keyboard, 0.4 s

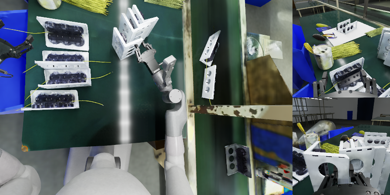R 137 546 252, -56 -1 83, 83 -3 56, 23. L -249 471 205, 39 25 89, 91 3 -41, 70. Camera 701, 29 96 6, 96 -29 0

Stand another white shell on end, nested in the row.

R> d3 f4 w8 x23
